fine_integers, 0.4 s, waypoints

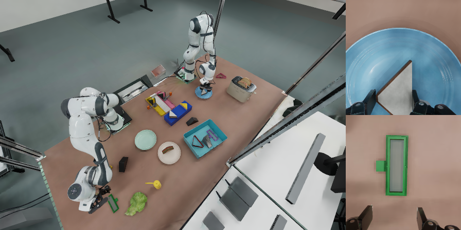R 497 -891 75, 0 0 -100, -5 -100 0, 65. L 321 449 31, -1 0 -100, -88 -47 1, 52. Camera 871 -572 1204, -40 38 -83, 68 73 0
49693,-89107,7491,-31386,806,37,6470,32089,44887,3111,26899,-16172,-96,5161

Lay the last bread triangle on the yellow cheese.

49679,-89121,7510,-31386,814,55,6528,32377,31869,12700,29281,-11320,-27,5147
